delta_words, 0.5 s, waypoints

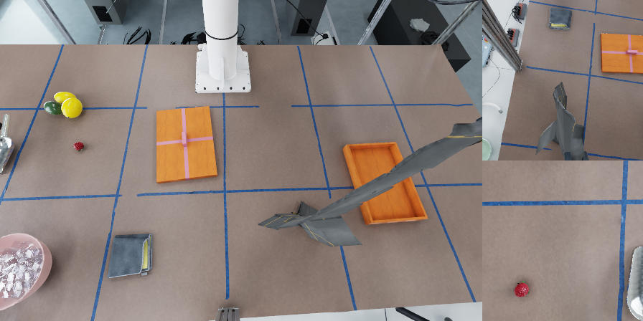R -736 606 371, 12 99 6, -99 12 -3, 88. L 246 158 118, -22 97 3, -17 -7 98, 12. Camera 825, 4 91 42, 100 -4 0

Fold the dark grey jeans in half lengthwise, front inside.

R right 0 L left 1 down 19 away 112 tipnear 1 ccw 1 close 12
